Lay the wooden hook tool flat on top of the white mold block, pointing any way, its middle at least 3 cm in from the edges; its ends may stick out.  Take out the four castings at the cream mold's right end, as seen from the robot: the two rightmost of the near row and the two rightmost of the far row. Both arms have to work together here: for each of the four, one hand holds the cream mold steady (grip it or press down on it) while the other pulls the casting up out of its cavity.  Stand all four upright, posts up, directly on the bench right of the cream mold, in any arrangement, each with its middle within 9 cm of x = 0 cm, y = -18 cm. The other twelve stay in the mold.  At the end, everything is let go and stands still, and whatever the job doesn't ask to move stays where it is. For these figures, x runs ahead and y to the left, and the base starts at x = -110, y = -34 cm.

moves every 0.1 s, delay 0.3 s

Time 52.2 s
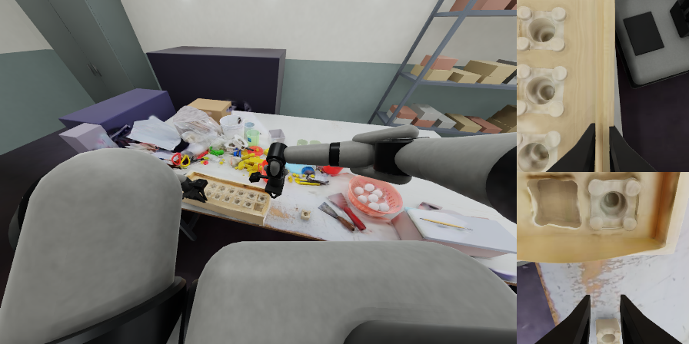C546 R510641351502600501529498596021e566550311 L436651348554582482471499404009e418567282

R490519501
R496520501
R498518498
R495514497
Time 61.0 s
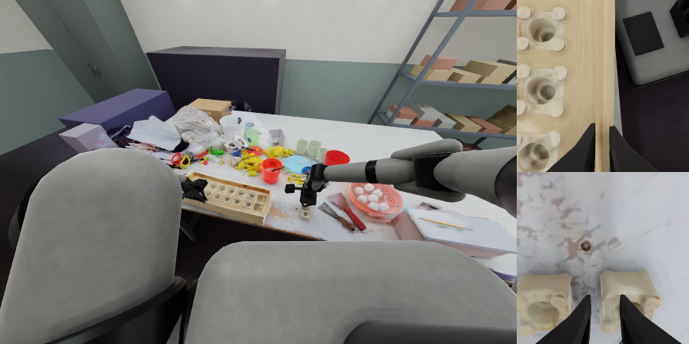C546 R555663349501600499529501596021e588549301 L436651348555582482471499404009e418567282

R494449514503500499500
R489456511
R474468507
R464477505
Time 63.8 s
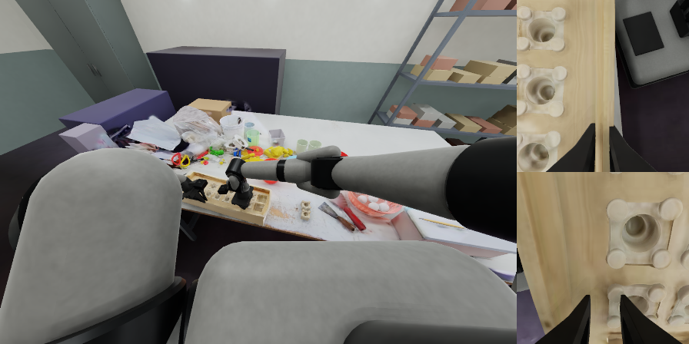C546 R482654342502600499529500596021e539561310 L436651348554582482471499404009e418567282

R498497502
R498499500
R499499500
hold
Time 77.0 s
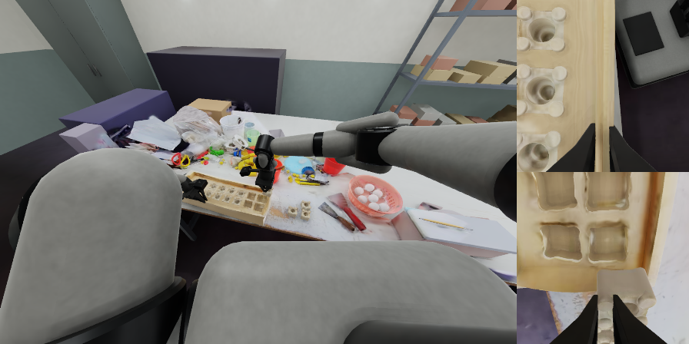C546 R513638353502600498528501596010e563543312 L436651348555582482471499404009e418567282

R544506509503500500491
R532512508503500500491
R517525506
R508536505
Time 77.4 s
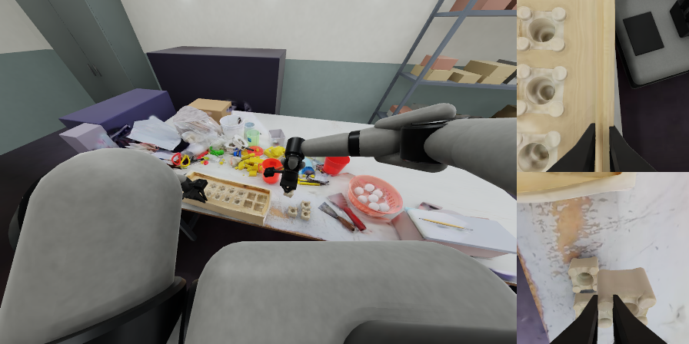C546 R536640354502600498530501595010e576540308 L436651348555582482471499404009e418567282

R503543503
R494541503e491534502
R489528505503498501491e492526501
R490518505
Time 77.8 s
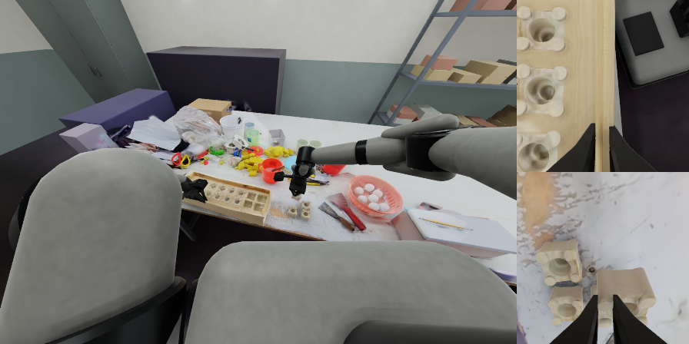C546 R543653355502600498531501595010e579545306 L436651348555582482471499404009e418567282

R493509507
R495505510503499500491
R496501508503499500514
R496500506502499500513
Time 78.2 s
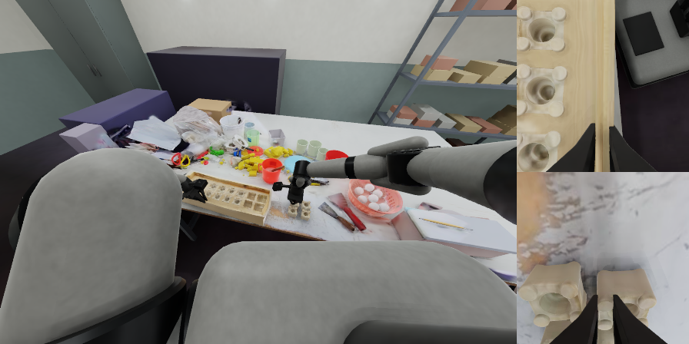C546 R542663354502600498530501595010e577553306 L436651348555582482471499404009e418567282

R496499505502499500511
R497499506
R497499506
R497498506
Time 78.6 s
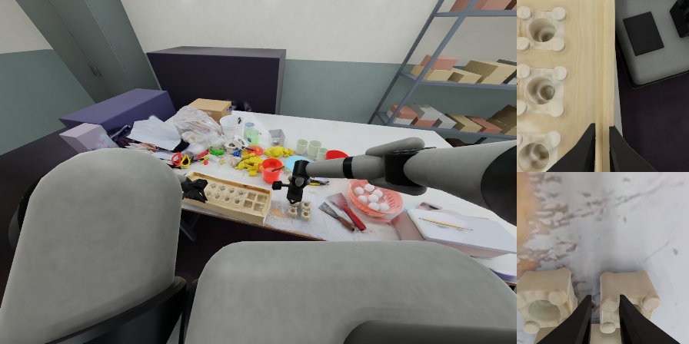C546 R541663355502600499530501595021e576554307 L436651348555582482471499404009e418567282

R497499504
R497499504
R497499503
R498499501
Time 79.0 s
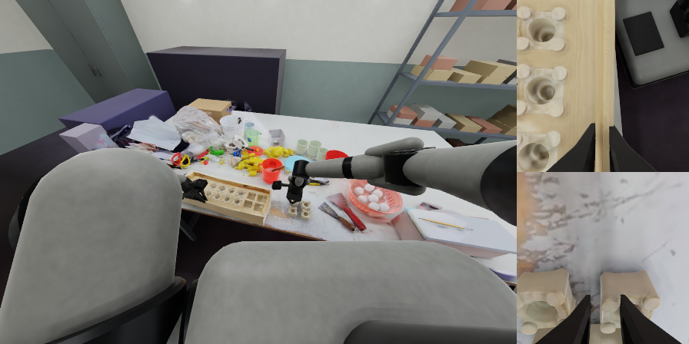C546 R541663355502600499530500596021e576554307 L436651348555582482471499404009e418567282

R498499501
R498499501
R498499501
hold
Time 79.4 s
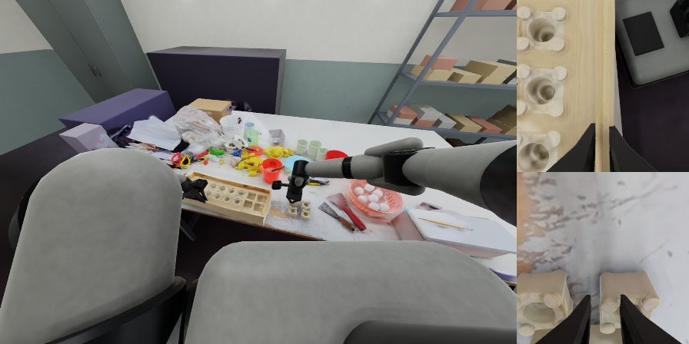C546 R541663356502600500529499596021e576554307 L436651348555582482471499404009e418567282

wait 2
R499492500 L500500500500500500522
R499485500 L500500499500500500522
R501470500 L500499500500500500518
R505458502
R510453505 L501493498
R509455504 L500485498
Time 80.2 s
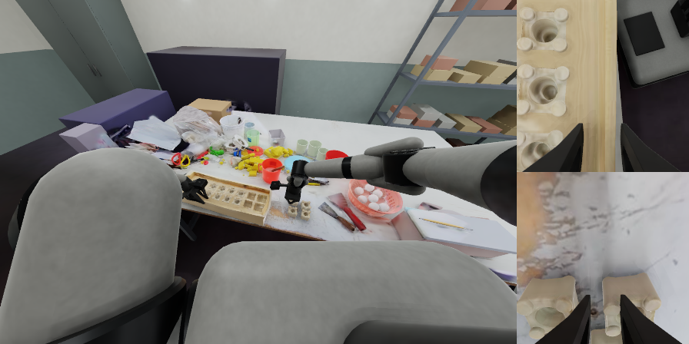C546 R538660354500600499528501596021e577551307 L436650348555582483471499404028e418566282

R507467500 L499473498
R507476500 L497467498
R507487499 L497471498
R506494498 L496478498
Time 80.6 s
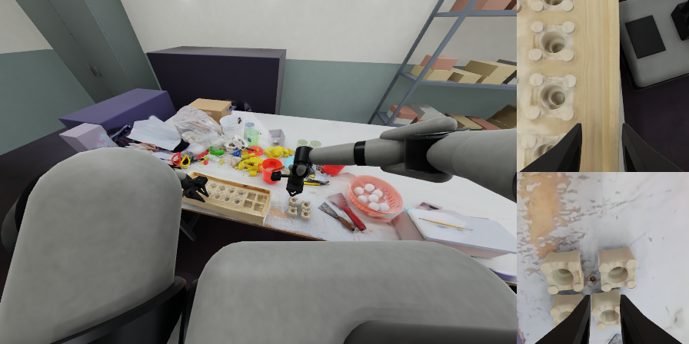C546 R539644356500600502528498596021e580543306 L437645348556581483471500404028e416563280

R505496499 L498492495
R505496498 L500500495
R505496498 L501503495
R505497498 L501503496
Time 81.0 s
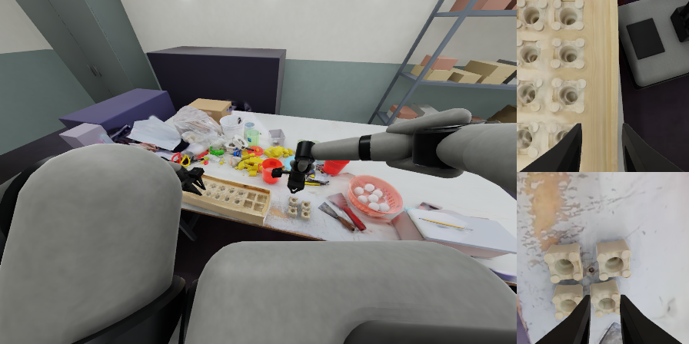C546 R539642356501600501528498596021e581540306 L436635349555582484471501404028e413556278

R503497500 L501503496
R502498500 L501503496
L500502497
L500501498
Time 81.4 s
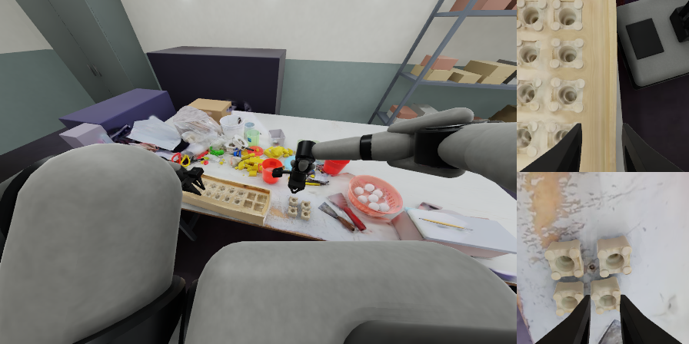C546 R540642356501600501529499596021e581539305 L436635349555582484471501404028e413556278

hold
hold
hold
hold
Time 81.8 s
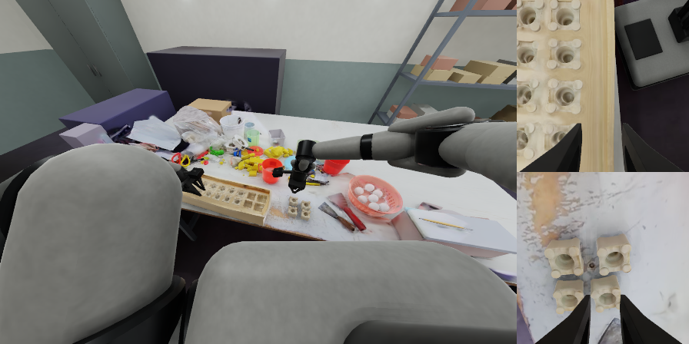C546 R540641356501600501529499596021e581539305 L436635349555582483471500404028e413556278

hold
hold
hold
hold
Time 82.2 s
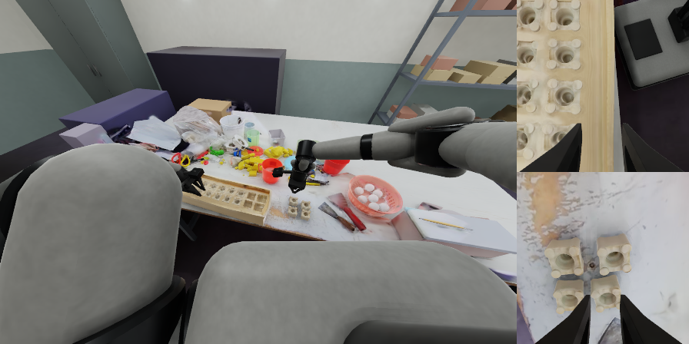C546 R540641356501600501529499596021e581539305 L436635349555582483471500404028e413556278

hold
hold
hold
hold
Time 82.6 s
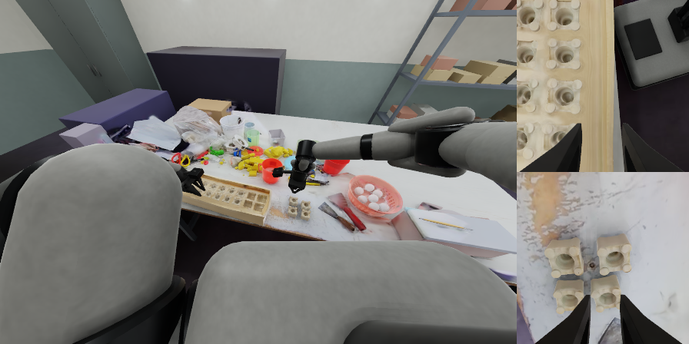C546 R540641356501600501529499596021e581539305 L436635349555582483471500404028e413556278

hold
hold
hold
hold
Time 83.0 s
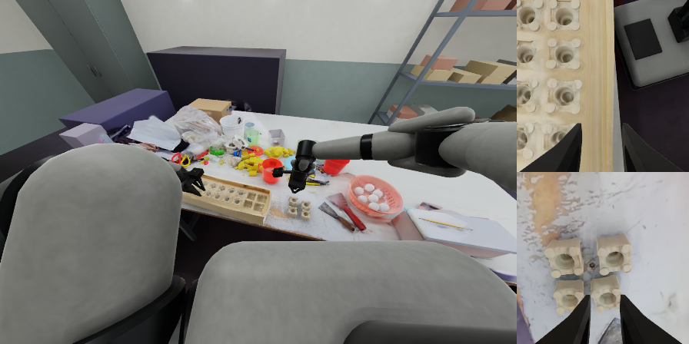C546 R540641356501600501529499596021e581539305 L436635349555582483471500404028e413556278

done
